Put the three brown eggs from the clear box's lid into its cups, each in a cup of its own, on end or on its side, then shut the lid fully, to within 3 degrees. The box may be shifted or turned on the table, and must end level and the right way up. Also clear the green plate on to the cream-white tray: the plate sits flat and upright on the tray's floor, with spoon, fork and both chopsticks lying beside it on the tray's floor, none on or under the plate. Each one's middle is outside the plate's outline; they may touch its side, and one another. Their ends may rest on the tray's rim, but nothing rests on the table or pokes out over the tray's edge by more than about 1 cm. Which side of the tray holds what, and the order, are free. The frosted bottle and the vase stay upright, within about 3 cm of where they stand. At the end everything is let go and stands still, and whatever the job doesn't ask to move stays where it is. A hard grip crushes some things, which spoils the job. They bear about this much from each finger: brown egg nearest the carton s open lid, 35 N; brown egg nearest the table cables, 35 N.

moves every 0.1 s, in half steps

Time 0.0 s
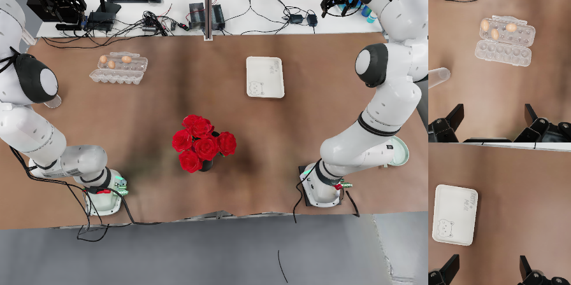C566 R640688495500600499599500511088e639633377 L362673463499600497599502512088e373626348

R511506488500500500460 L497508505501500502467
R521514474500500500460 L497516509501500502467
R538524454501500502460 L494528514501500504467
R551530435501498502460 L490536520504500505482
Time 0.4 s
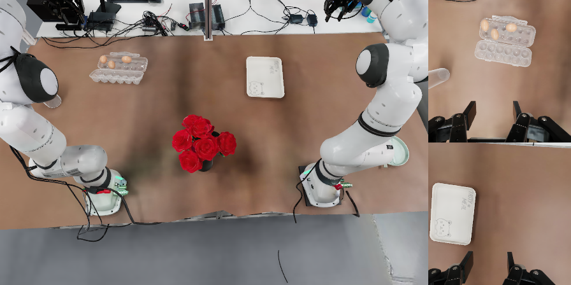C566 R643692493500600498600500510051e640632375 L362675464499600497599502512056e373626349

R552526426501498504472 L490536520504500505500
R553524418503496503479 L486540521502500508500
R552524414504496505494 L484542522503500510500
R551528410504496505500 L481546525504500511500
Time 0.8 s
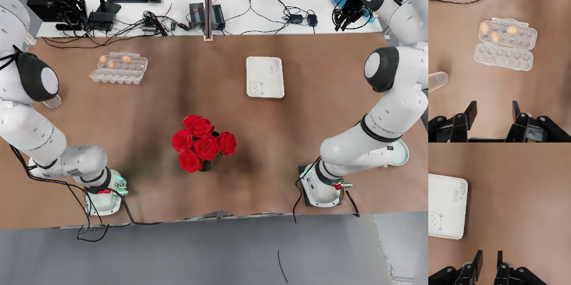C566 R652696484500600497600500510026e641628367 L362681468498600499599502512055e373626350

R539522424504496505500 L483538520504500511500
R537524425504496505500 L482540523504498511500
R539526424504496505500 L483542525504498511500
R544530421504496505500 L482548529504498513500
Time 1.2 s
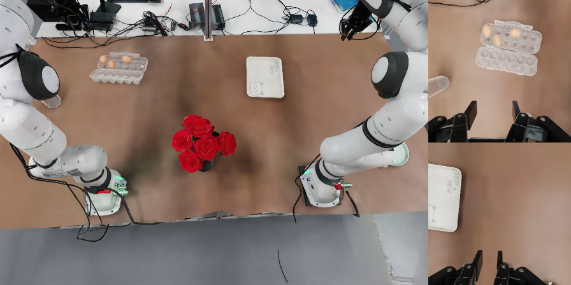C566 R660701475499600497599501510026e642625359 L360688471495600500599505512055e373627352

R535522434506498504500 L485540524504500511500
R539522431506498504500 L485542524504500511500
R540522428506498504500 L483544526504500511500
R544526423506496504500 L481548527504498513500
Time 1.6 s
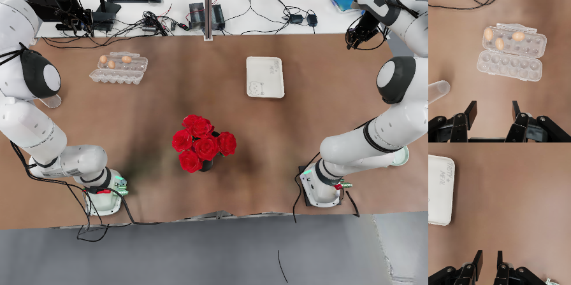C566 R667706466498600497599502510026e643623352 L358695474493600501599507512055e373628354

R535520434506496504500 L485538524504498511500
R537522431506496504500 L485542524504498511500
R541522430506496504500 L483542526504498513500
R545526425506496504500 L482548529504498513500
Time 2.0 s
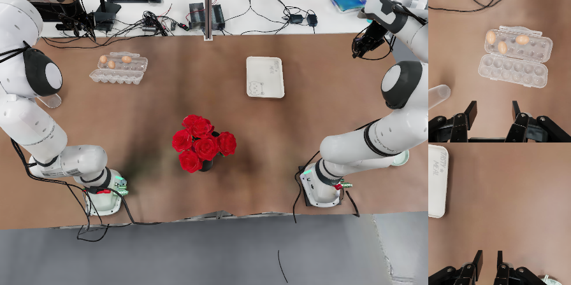C566 R674710458496600497599504511026e644622346 L357702478490599502599510512055e373629356

R536520436505496503500 L485538524504500511500
R538522435505498503500 L485540526504500511500
R541522432505496503500 L481542527504500513500
R548526426504496501500 L480546530506498513500
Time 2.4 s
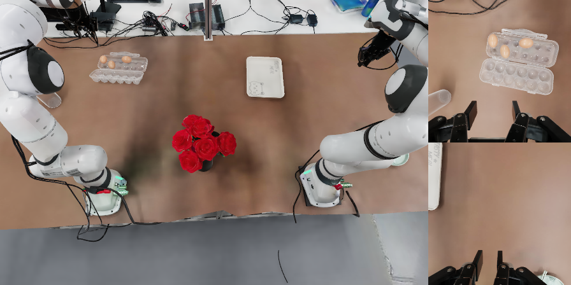C566 R681715449494600497599506511026e644622341 L355709482487599504598513512055e372630359

R540520437504496501500 L485538524506498511500
R542520434506496500500 L485540526504498511500
R546520433506496498500 L481542527504500513500
R551524425506496498500 L481546531504500513500
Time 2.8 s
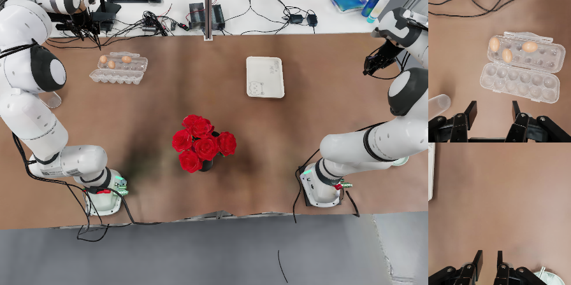C566 R688720441493600497599508511026e645621337 L354715485484599505598515512055e372632362

R542518436504496499500 L483538526504500511500
R544520433504496499500 L481540527504498511500
R546520433504494499500 L479542528506498513500
R552524426505494496500 L479546532506498513500
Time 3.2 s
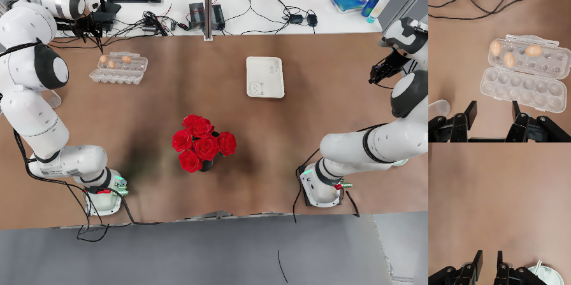C566 R695724432491600497599509511026e645621334 L352723489481598506598518513055e372634366

R543518438505496496500 L481538525506500511500
R542518436506496498500 L481540527504500511500
R544520433504496499500 L479540528504500513500
R550524427504494499500 L479544532506498513500
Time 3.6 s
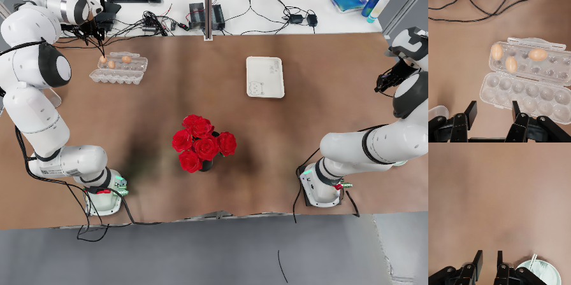C566 R703729423490599497599510511026e646621331 L351730492478597507597521513055e372637370

R541518438503496497500 L482536529506498513500
R543520438506496498500 L482538529506498513500
R542520436506496498500 L481540531504500513500
R549524430504494499500 L479542534504500513500
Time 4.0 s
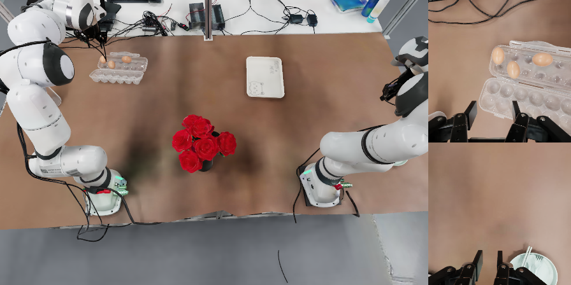C566 R710734414490599497599511511026e647622330 L349737495475596509596523514055e372639373

R540516441503494497500 L481534531504500511500
R542518440503496497500 L480536536506498511500
R545522439503496497500 L477536541506498513500
R552528433504496499500 L477540545506498513500
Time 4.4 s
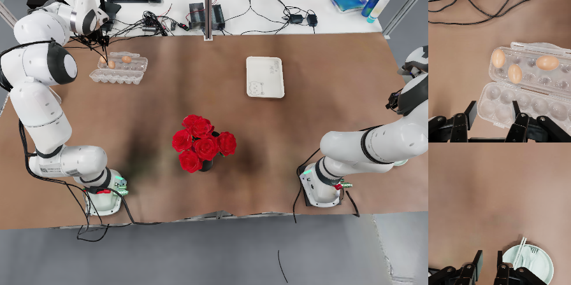C566 R717737406489599497599511511026e647622329 L348744497473596510596526514055e372642377

R544522442 L480532542506500513500
R548526440 L481534544506500513500
R552530441501494497500 L479536545506500513500
R559536435499494498500 L477540547506500513500
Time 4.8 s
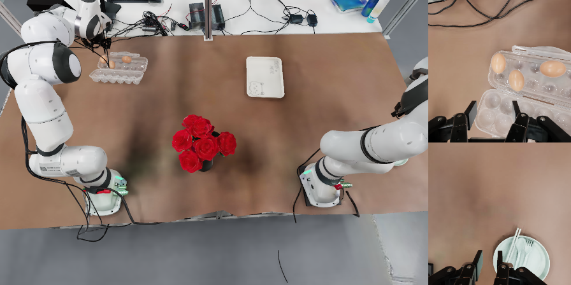C566 R723741397488599499599512512026e649622328 L346751501470595511595528514055e372646381

R550532446497494499500 L478532543506500513500
R553534443 L479534545506500513500
R557536442 L479536547506498513500
R563538435 L478540549507498515500
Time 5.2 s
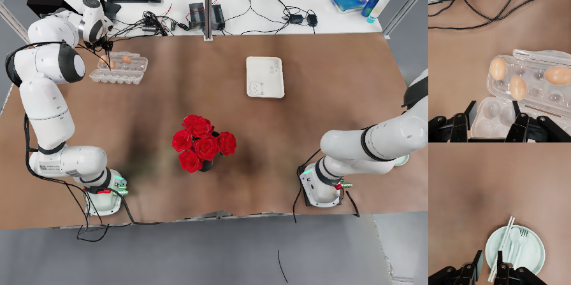C566 R730746388487599499598513513026e651622330 L345757504468594512594531515055e372651385

R554530447 L481532544506500513500
R556530446 L481532544506500513500
R561530447500496500500 L479532545506500513500
R568532442 L477534545506500513500
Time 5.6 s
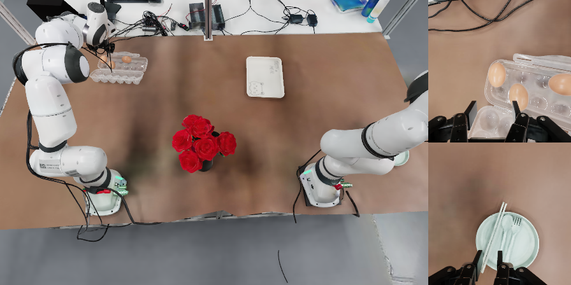C566 R737751379488599498598512514026e653622333 L343764508465593513593533515055e372656389

R558528452 L480526542506500513500
R557528454 L481522540506500513500
R551524463498498501500 L483518537506500511500
R548522466 L484512535507500510500
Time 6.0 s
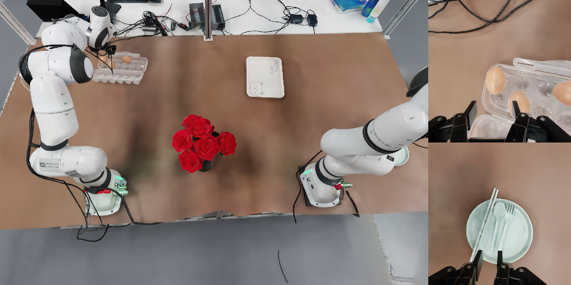C566 R743755371487599498598513514026e657623338 L342769510463592514592535516055e373660392

R545520469 L485510532507500510500
R540518474 L485506530506500511500
R532512483 L488502527505500509500
R527508487 L488500527505500509500
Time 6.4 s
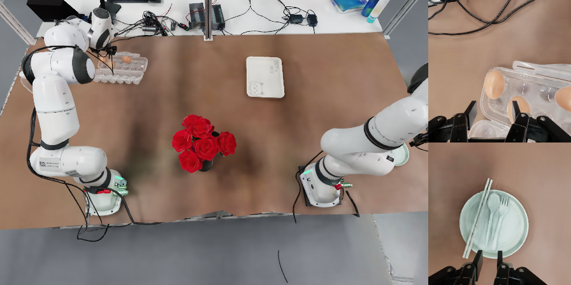C566 R747757367487599497598514514026e660624343 L342771512462591515592536516055e373662393

R526506489 L487498525505500509500
R525506488 L486500523505500509500
R525508488503498501500 L486500523505500509500
R525508486 L486500523505500509500
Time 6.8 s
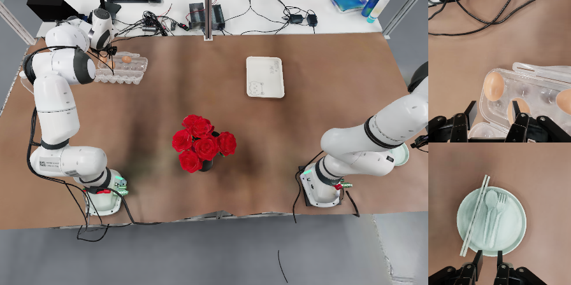C566 R749758366486599497598514514026e661625345 L341772513462591515592536516055e373663394

R525508486 L487500525505500509500
R520506489 L488498523505500509500
R515502495 L488496523505500509500
R513500500 L490494520505500509500
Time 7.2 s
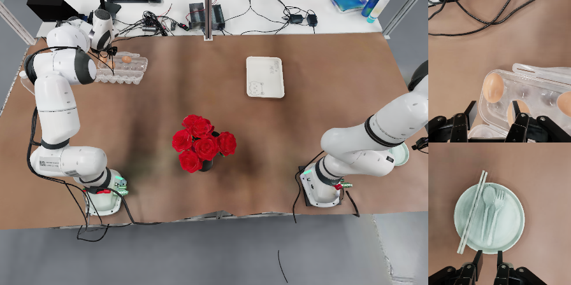C566 R750759364486599497598514514026e663625346 L341773513461591515592536516055e373664394

R511498503 L490492520505500509500
R511498503 L490492520504500507500
R511498501 L489492518504500507500
R508500499 L490494516504500505500
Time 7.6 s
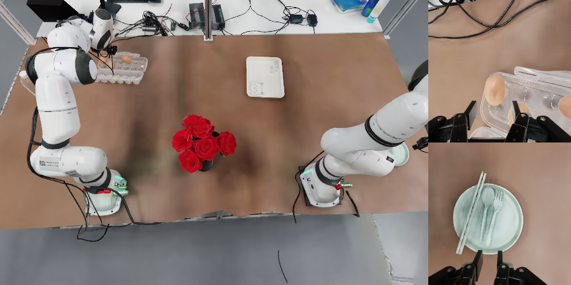C566 R751759364486599498598514515026e663626347 L340773515459590516591538517055e373665395

R506500498 L493496511
L497500505
hold
hold
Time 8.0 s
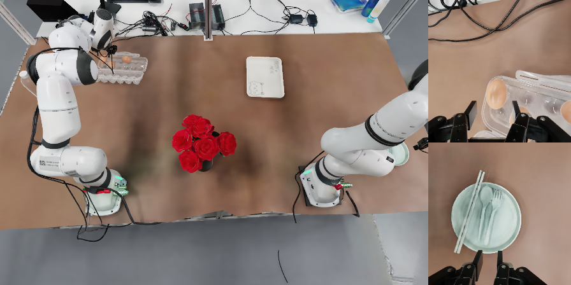C566 R752759364486599498598514515026e663626347 L340773516458589517590539517055e374666395

hold
R496500501
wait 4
R508510506500506506500 L496506501495502504500
R520524508499510511500 L495514504489506506500
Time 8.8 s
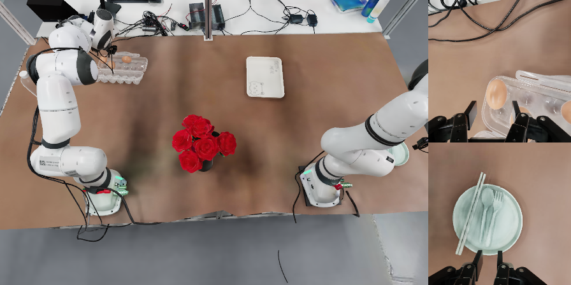C566 R751759365484599499598516514026e665627349 L340773516458589516590539517055e374667396

R539546510499518521500 L490526507482508508500
R556566509494522527500 L487538511474512511500
R554564504491516524500 L490534514478510509500
R562574503489516525500 L488536516485508505500
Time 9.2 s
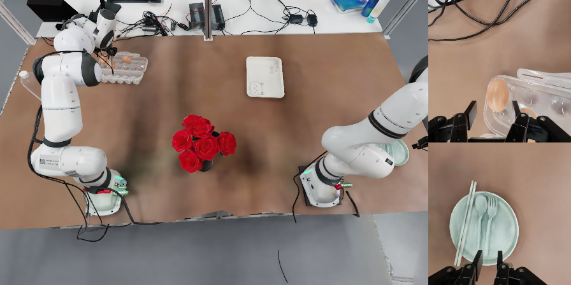C566 R756766368472596503596528504026e675634360 L338777516454588510589545510055e374672398

R564576509490520528500 L488536514492506502500
R555558507493518523500 L488528508494504500500
R549556503494516521500 L483528506494504500500
R540552502493516517500 L480528504496504499500
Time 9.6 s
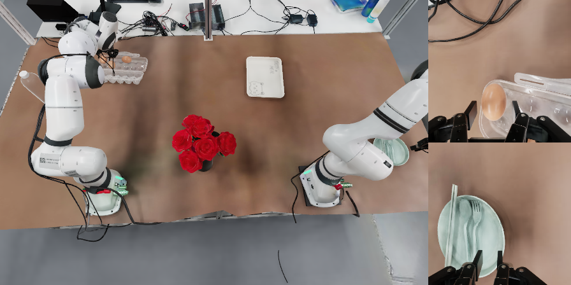C566 R762776369460591505591540496026e688647368 L337781518453588509588546509055e374677400

R528538502494514513500 L482524504496504499500
R515532501494510506500 L482524504495504497500
R506526500494506502500 L485520505495504497500
R498520501494506500500 L487518506
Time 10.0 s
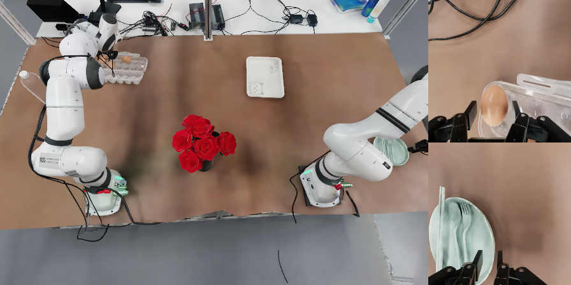C566 R763783370455589506589545493026e694654370 L335784518453588509588546509055e373680401

R497514499496506499500 L489514506
R499512496495506497500 L493512504
R500512494494504496500 L495508504
R499514492494504496500 L496506501
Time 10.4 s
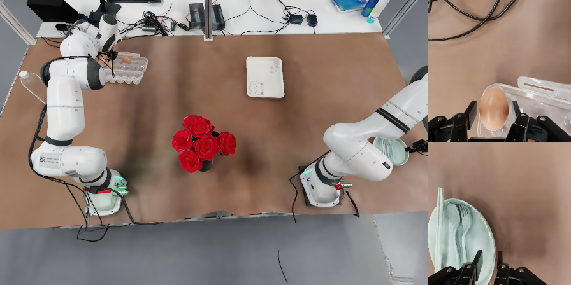C566 R762785371454589506588546493026e695655371 L334785518453588509588547509055e373681401

R499518492494504496500 L496504501
R498520492494504496500 L497504499
R499516490494504496500 L497504499
R501510489494504494500 L501504497
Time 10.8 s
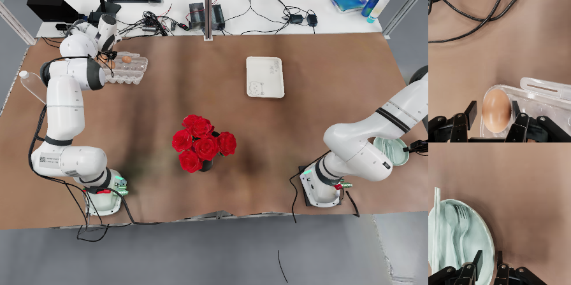C566 R761787371454588505588547493026e695656371 L333785518453588509588547507055e372682401

R505504488496504493500 L506504498
R505502490496506493500 L508504498
R503500491496506493500 L508502498
R503500489496504493500 L506502498
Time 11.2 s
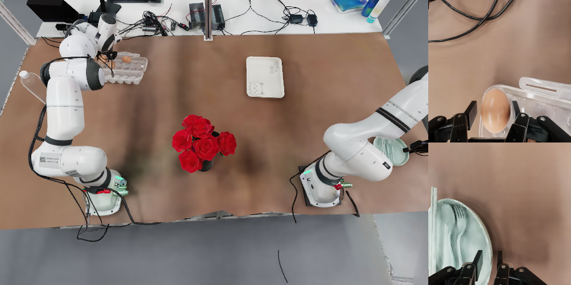C566 R761788371455589505589546493026e695656371 L333786518453588508588546506055e372683402

R499498492496504495500
R498494494
R497492497
R495492497
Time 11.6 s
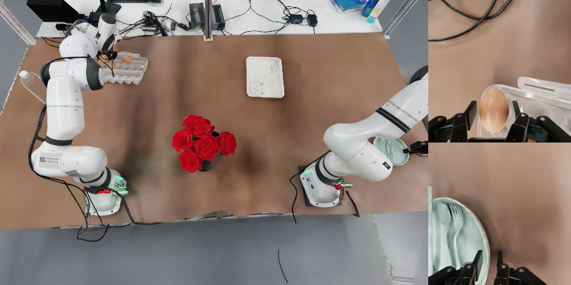C566 R762788370456590505589544491026e695656371 L334786518454589508589545507055e372683402

R496492499
R496492501
R498494501
R500496500
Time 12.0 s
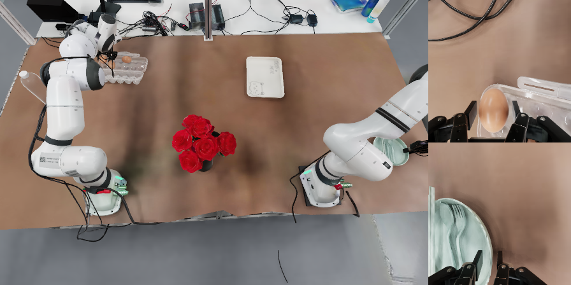C566 R761787371457590505589544490026e694655371 L334786518454589508589545507055e372683402

hold
R501500496
R501500496
R501500496
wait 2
R499502498498500501474 L500498500501500502487
